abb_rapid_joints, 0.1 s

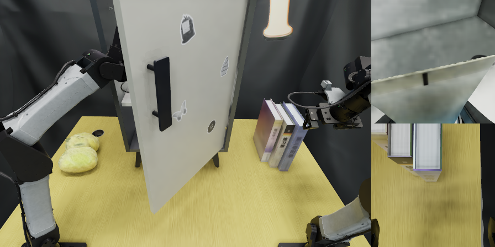R joints -13 77 98 -85 -6 -11, 272 -442 301, 45 1 -89, 0 -100 -1, 98. L joints -45 105 129 -50 -22 -10, 395 92 423, 85 -33 -41, -36 -93 0, 43. Camera -248 1 713, 79 -1 -62, 0 -100 1
T_ROB_R: MoveAbsJ [-12.7,77.2,97.6,-84.5,-6.1,-11.3], vmax, fine, tool0;
T_ROB_R: g_MoveTo 98.2;
T_ROB_L: MoveAbsJ [-45.0,105.5,128.8,-49.6,-21.9,-10.4], vmax, fine, tool0;
T_ROB_L: g_MoveTo 42.9;

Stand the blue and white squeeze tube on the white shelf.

T_ROB_L: MoveAbsJ [-44.7,105.6,127.7,-49.2,-21.2,-9.8], vmax, fine, tool0;
T_ROB_L: g_MoveTo 36.9;
